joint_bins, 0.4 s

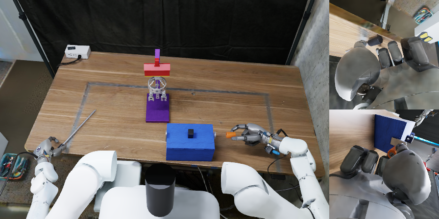R joints -85 -57 13 -92 35 15 49, 383 -272 138, -14 98 -14, -86 -5 50, 25, tips 11 -142 238, 15 -180 241, 17 -136 140, 37 -141 133, 51 -143 120. L joints 108 29 -27 -108 12 10 10, 322 551 21, 54 -26 -80, 43 90 0, 38, tips -39 140 238, -38 188 240, -8 145 143, 13 145 141, 30 153 122. Camera -339 -14 1292, 59 5 -81, 9 -100 1

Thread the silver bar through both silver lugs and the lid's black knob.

128 128 128 128 128 128 128 0 128 128 128 128 128 128 128 128 128 128 128 128 128 128 128 124 128 132 135 129 124 131 99 128 128 128 128 128 128 128 128 128 128 128 128 128 128 128
